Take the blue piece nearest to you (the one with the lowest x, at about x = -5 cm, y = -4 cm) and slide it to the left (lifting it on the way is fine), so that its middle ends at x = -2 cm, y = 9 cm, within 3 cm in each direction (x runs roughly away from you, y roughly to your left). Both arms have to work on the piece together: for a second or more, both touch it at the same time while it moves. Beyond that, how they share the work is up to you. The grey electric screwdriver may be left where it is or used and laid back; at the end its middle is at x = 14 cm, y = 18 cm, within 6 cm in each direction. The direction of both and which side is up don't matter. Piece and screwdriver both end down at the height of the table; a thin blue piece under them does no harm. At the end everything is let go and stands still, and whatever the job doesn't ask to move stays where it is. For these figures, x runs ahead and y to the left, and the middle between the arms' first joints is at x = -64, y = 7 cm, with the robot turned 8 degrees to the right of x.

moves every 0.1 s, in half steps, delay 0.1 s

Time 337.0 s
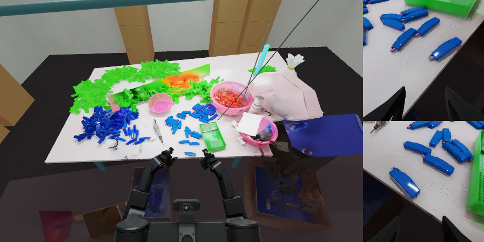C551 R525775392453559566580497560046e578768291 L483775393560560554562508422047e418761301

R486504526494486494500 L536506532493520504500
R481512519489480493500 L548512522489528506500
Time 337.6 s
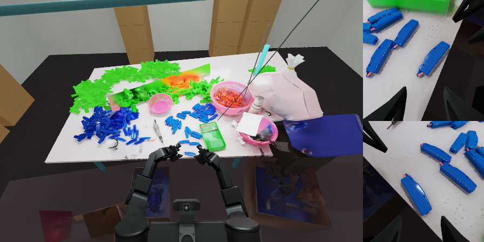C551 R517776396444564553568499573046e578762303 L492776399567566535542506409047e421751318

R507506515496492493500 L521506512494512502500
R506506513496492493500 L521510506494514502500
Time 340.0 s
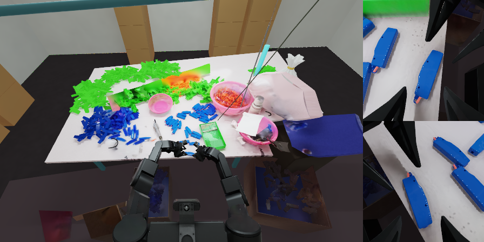C551 R515780400441571539556501583046e579755314 L502780403570570513518500402047e430736334

R486514503 L503518503
R486512503 L501516504
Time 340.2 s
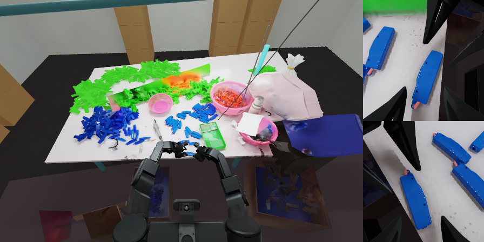C551 R516782400441571539556501583046e579755314 L502782403570570513519500402047e431735335

R486512503 L503516503
R486508503 L503512503
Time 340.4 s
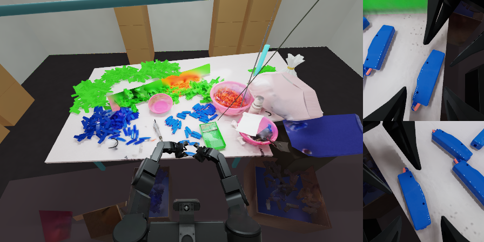C551 R516784401441571539556501583046e579755314 L503783403570570513519500402047e432735335

R485508501 L501512502
R485506501 L499512503
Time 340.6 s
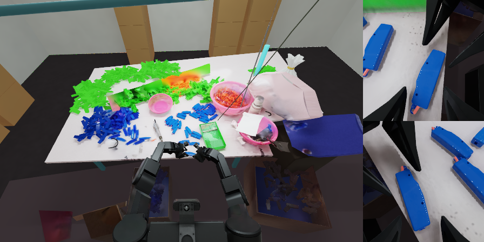C551 R516785401442571539556501583046e579755314 L503784403570570513519500402047e432735335

R483502499 L496510501
R485500499 L498504501
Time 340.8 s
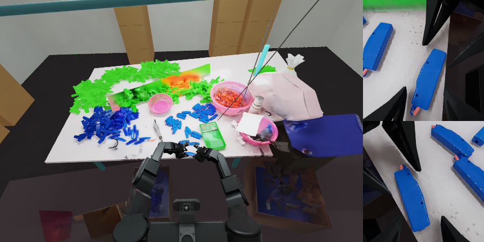C551 R516785401442571539556501583046e579755314 L503785403570570513519499402047e432735335

R483498499
R483498499
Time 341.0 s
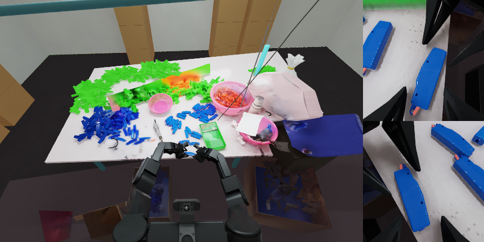C551 R516786401442571539556501583046e579755314 L503785403570570513519499402047e432735335

R483496499
R483496499
R485496499
R489496499
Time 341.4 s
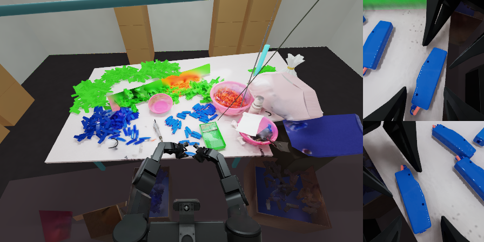C551 R515785401441571539556501583046e579755315 L503785403570570513519499402047e432735335

R496498501
hold
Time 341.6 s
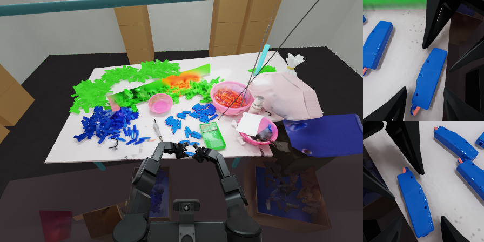C551 R514785401441571539555501583046e578755315 L503785403570570513519499402047e432735335

hold
hold
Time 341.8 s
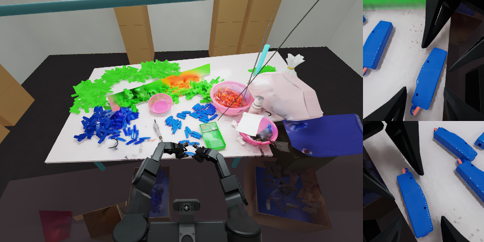C551 R514785401441571539555501583046e578755315 L503785403570570513519499402047e432735335

hold
hold
R500500500500500500466 L501500502500500500465
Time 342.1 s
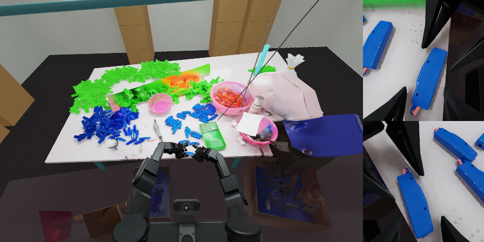C551 R514785401441571539555501583046e578755315 L503785403570570513519499402047e432735335

R499500498500500500466 L500500500500500500465
R499500498500500500480 L498500501501500502479
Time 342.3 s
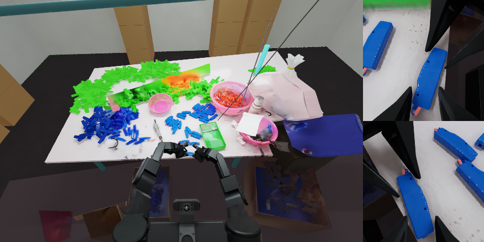C551 R514785401441571539555501583028e578755315 L503785403570570513519500402029e432735336

R499502498500500500485 L500502500500500500483
R499502498500500500485 L500502500500500500483
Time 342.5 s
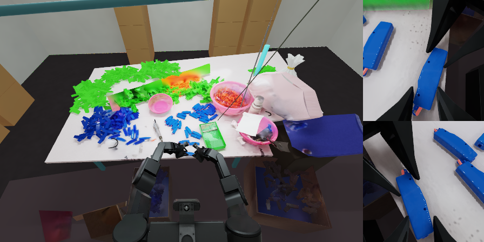C551 R514785401441571539555500583028e578755315 L503785403570570513519500402029e433734336

R499502498500500500485 L498502501501500502483
R492494501 L490494501500498500490
R482486504500496500490 L482486504
R465480508501492502490 L463486508501492502490
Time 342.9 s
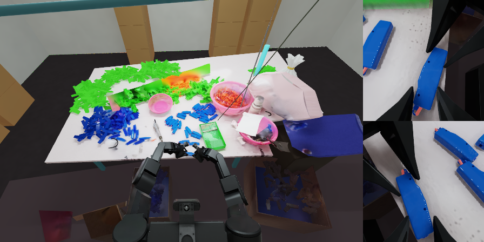C551 R514785401441571538555501584028e577754315 L503785403569571513519499402029e432734335

R451476517503490501490 L449480513502490499490
R433482520501488502490 L431480521503486497490
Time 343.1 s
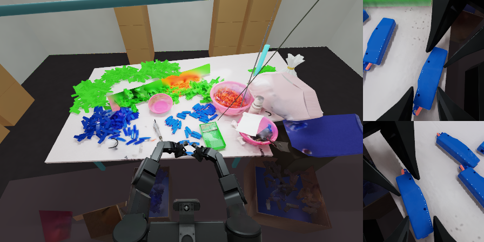C551 R510782403440571537553500585028e575753318 L499782405568572515521500402029e430735335

R424496519498484501490 L422494518501482497490
R418500519498484501490 L415500518501482497490
